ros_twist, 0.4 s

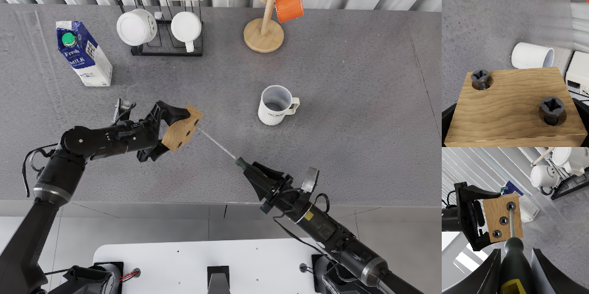R 222 -87 163, 69 72 0, 51 -49 -70, 27. L 324 90 174, 38 -73 -57, 42 -41 81, 88. Camera 66 1 789, 33 -2 -94, -3 -100 1

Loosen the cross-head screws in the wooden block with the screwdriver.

right_twist: {linear: {x: -0.001, y: 0.001, z: 0.010}, angular: {x: -1.44, y: -1.49, z: -0.01}}
right_gripper: {position: 0.000}
left_twist: {linear: {x: 0.003, y: 0.003, z: 0.001}, angular: {x: -0.01, y: 0.00, z: 0.00}}
left_gripper: {position: 0.047}
